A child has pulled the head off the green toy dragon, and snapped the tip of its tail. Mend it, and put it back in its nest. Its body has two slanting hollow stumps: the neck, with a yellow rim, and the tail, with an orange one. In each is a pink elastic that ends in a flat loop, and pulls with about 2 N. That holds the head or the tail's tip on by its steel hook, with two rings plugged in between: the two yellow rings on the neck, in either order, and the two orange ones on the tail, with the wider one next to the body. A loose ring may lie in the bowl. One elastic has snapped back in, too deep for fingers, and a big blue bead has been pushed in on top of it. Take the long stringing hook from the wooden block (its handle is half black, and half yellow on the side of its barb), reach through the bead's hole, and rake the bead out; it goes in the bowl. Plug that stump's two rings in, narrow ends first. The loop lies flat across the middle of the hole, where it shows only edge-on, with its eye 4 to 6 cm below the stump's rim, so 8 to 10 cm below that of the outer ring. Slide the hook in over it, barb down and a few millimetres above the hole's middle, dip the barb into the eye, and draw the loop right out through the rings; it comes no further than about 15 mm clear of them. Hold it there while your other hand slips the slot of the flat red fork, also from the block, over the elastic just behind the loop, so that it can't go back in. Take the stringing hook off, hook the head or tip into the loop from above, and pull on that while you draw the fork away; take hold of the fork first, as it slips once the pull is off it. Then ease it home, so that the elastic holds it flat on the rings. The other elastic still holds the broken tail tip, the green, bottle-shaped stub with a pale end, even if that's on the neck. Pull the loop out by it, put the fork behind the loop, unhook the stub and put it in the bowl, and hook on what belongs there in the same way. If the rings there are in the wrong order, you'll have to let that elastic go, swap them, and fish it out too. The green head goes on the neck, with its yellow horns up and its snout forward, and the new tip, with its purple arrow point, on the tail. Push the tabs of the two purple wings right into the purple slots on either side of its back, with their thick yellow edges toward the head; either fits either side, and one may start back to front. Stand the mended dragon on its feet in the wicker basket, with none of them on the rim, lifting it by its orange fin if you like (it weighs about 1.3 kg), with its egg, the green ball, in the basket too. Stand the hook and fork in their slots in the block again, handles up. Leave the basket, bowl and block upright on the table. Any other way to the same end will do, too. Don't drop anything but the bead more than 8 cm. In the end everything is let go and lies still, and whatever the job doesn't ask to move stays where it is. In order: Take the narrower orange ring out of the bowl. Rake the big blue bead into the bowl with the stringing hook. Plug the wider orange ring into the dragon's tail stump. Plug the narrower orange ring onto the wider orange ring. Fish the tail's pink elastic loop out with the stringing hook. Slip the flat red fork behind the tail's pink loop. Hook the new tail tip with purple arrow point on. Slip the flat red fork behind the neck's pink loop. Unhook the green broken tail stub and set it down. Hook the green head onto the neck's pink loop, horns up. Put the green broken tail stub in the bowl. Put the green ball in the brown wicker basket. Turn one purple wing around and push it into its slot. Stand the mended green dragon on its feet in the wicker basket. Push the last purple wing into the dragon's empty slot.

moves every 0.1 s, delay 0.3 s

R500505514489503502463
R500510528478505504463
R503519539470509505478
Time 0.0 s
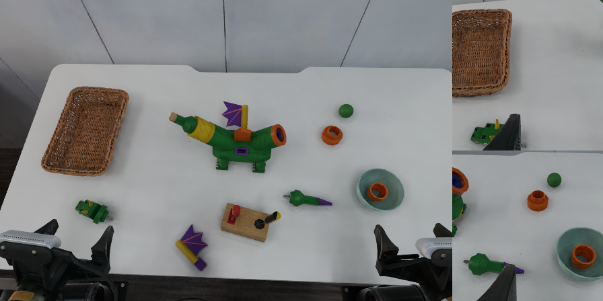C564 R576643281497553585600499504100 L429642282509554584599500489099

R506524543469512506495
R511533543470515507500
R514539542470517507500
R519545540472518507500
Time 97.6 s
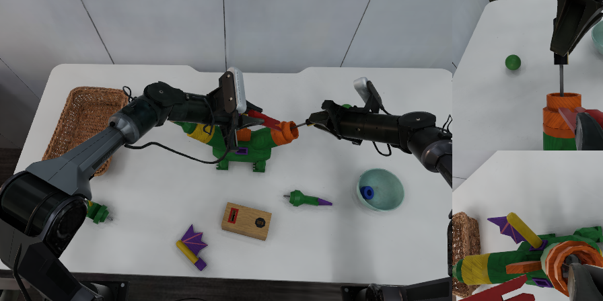C564 R547659351436559548563577489019 L513645343584551519511518402017

R494504501
R494505501
R494505501
R494505501
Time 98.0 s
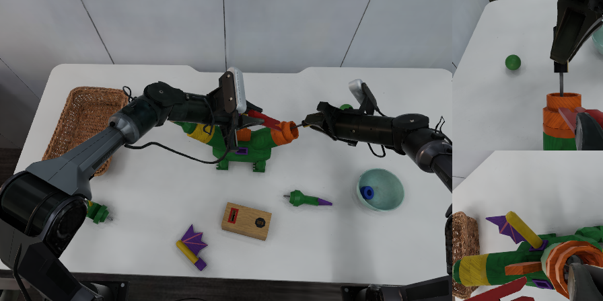C564 R545661351436559548563577489019 L513645343584551519511518402017

R494505500
R494506500
R494505501
R494505501
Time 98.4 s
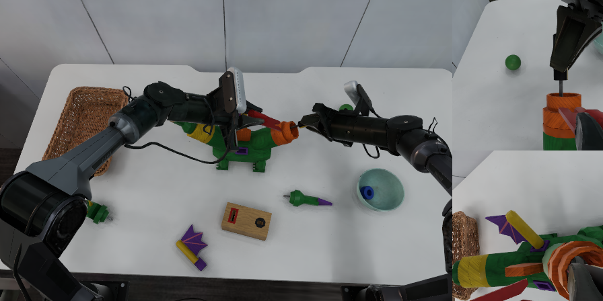C564 R543663352436559549563577489019 L513645343584551519511518402018

R493505501
R494505500
R496503500
R498501500
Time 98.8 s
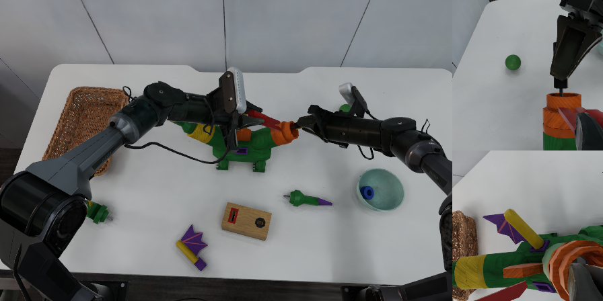C564 R541664352436559549563577489019 L513645343584551519511518402018

hold
hold
R501502500
R503503500
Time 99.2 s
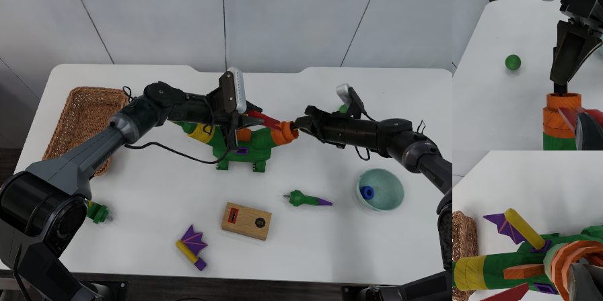C564 R540665352436559549563577489019 L513645343584551519511518402018

R504504500
R504505499
R505502499
R508499498
R510497498
R510495498
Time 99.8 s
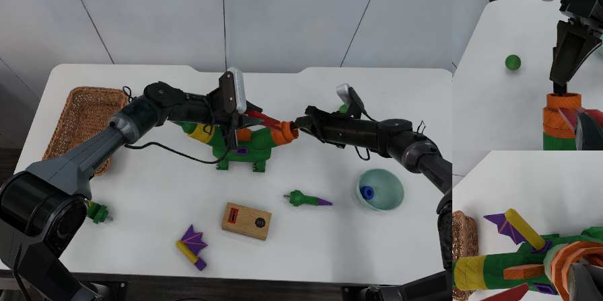C564 R540665352436559549563577490019 L513645343584551519511518402018

R510492498
R510489499
R510487499
R510486500
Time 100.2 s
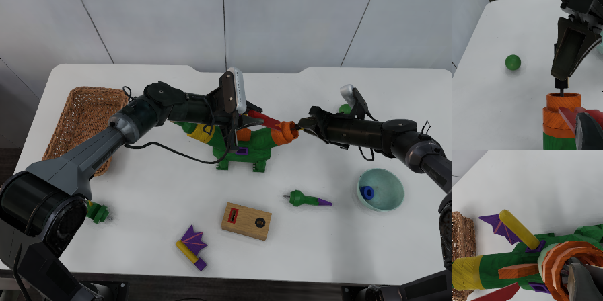C564 R543665352436560548563577488019 L513645343584551519511518402018

R513484500
R516482500
R521478499
R524476499
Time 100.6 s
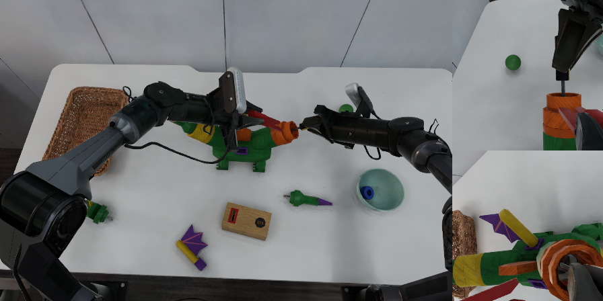C564 R545664351435560547562577488019 L513645343584551519511518402018

R525475499 L504496499
R525475498 L509492497
R526475498 L512489498500501499490
R526474498 L513489499
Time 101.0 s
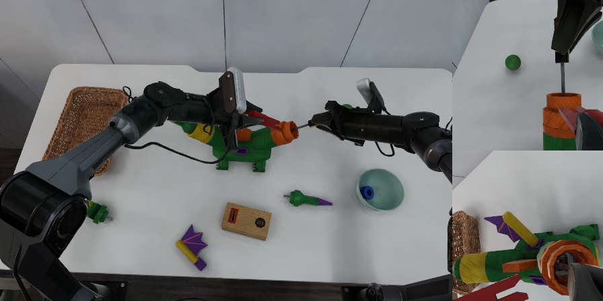C564 R550659351435559547562578488019 L514645343584551518511518402018

R526474498 L510495501
R526474498 L508502502
R523477498502501498490 L507506503
R520479498502501498490 L506507504
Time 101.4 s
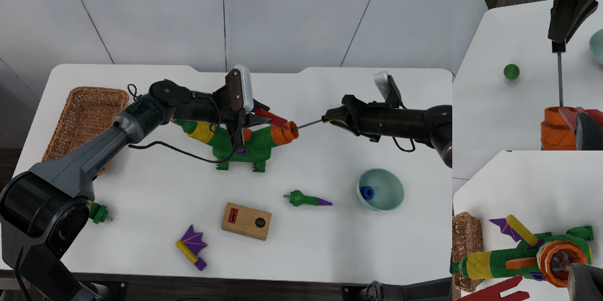C564 R558653351434559547562578488019 L518642342585549517510518402018

R518481499502501498490 L504504504
R517482499502501498490 L502501503
R513485499502501498490 L501498503
R510489499502502498490 L501497502
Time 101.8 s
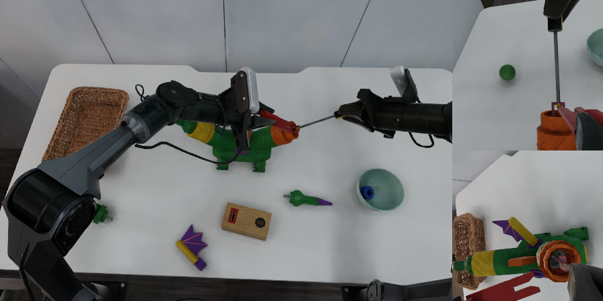C564 R563648350434559547562578488019 L520645342585550516509516402018

R508491499502502498490 L501497502
R507491500 L501498502
R507492500 L501498501
R507492500 L500499501
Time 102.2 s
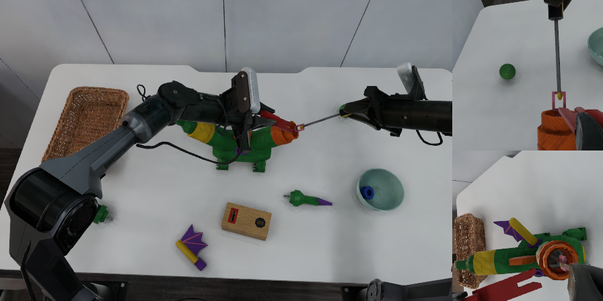C564 R564647350434559547562578488019 L520645342585550517509517402018

R506493500
R504495501
R502496501
R501498501
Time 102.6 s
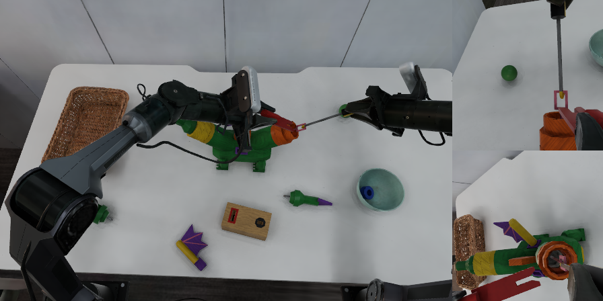C564 R565646350435560548563577488019 L520644342585550517509517402018

hold
hold
hold
L501503501
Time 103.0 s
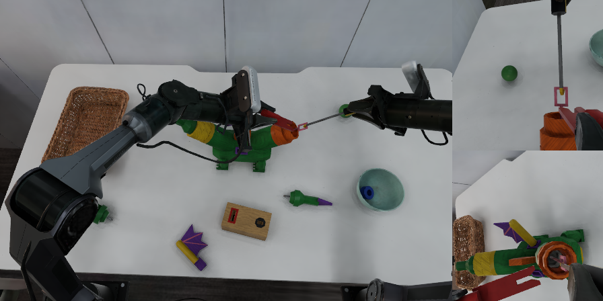C564 R566645350436560548563577489019 L520644342585550517509517402018

L503505502
L504506503
L505506503
L505505503
L505504502
L505504502
L504505502
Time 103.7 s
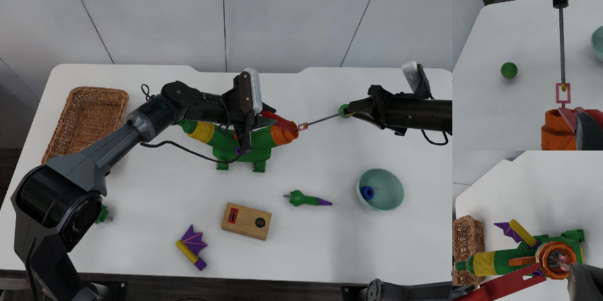C564 R566645350436560548563577489019 L521647343585551517509517402018

L504505501
L504506501
L504507501
L503507501
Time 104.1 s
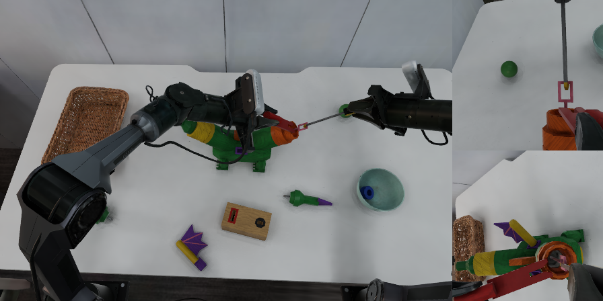C564 R566645350436560548563577489019 L522649344584551517509518402018

L502505499
L501502499
L501501498
L501501498
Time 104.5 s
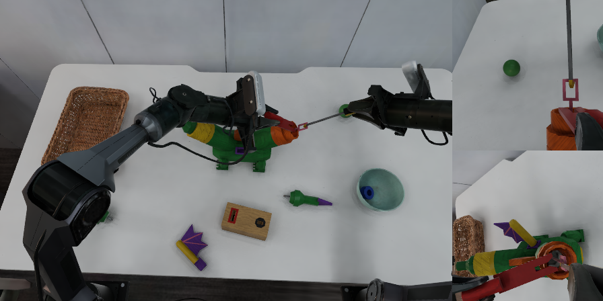C564 R566645350436560548563577489019 L523651346584550518510518402018

L501501498
L501501498
L501501498
hold
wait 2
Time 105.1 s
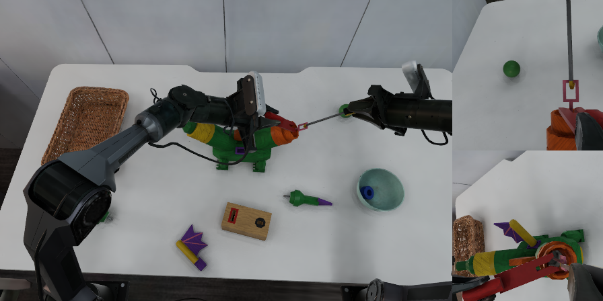C564 R566645350436560548563577489019 L523651345585550518510518402018

L501502501
L503504502
L505506502
L506506503
L505503502
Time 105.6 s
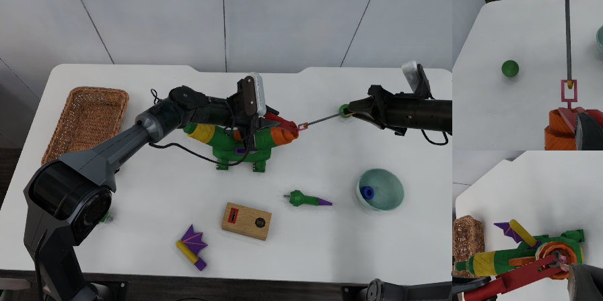C564 R566645350436560548563577489019 L523652345585550518510517402018

L504503503
L505503504
L504503503
L505504503
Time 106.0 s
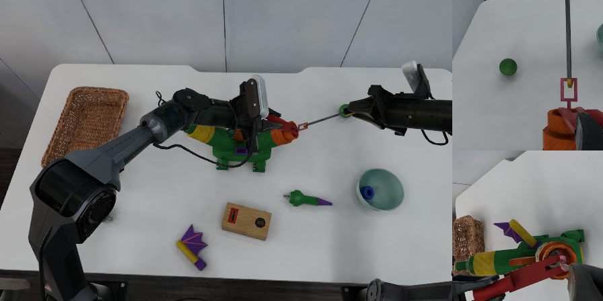C564 R566645350436560548563577489019 L525654345585550517510517402018

L505504503
L504503502
L503503502
L503504502
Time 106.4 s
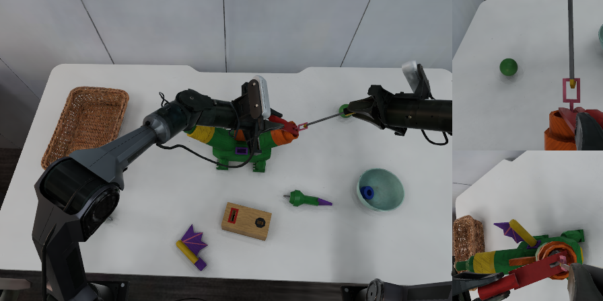C564 R566645350436560548563577489019 L526656346585550518510517402018

L502504502
L501502502
L501501502
L500501502
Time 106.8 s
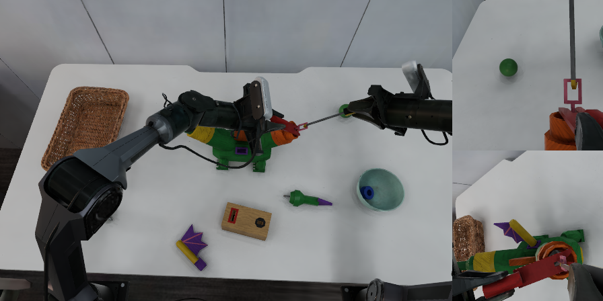C564 R566645350436560548563577489019 L527657346585550518510517402018

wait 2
R496503501
R492506502
R490509502
R489511502
